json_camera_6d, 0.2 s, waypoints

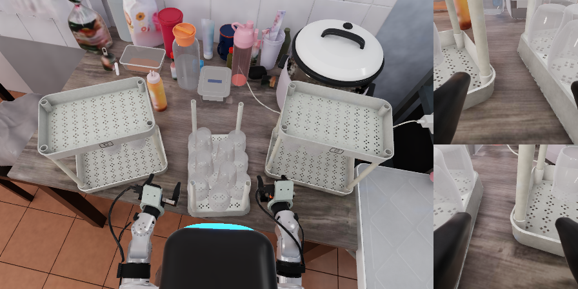R 173 107 881, -9 -70 71, 100 -3 9, 65. L -162 115 874, 23 -71 67, 97 24 -8, 78. Camera 907, 2 -51 -86
{"right": {"position": [0.173, 0.107, 0.881], "rotation": [0.036, -0.712, -0.701, 0.996, -0.035, 0.086], "gripper": 0.065}, "left": {"position": [-0.162, 0.115, 0.874], "rotation": [0.106, -0.662, -0.742, 0.966, 0.245, -0.081], "gripper": 0.078}}

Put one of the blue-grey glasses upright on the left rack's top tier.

{"right": {"position": [0.160, 0.087, 0.858], "rotation": [-0.109, -0.755, -0.646, 0.951, -0.269, 0.154], "gripper": 0.064}, "left": {"position": [-0.162, 0.115, 0.874], "rotation": [0.106, -0.662, -0.742, 0.966, 0.245, -0.081], "gripper": 0.078}}
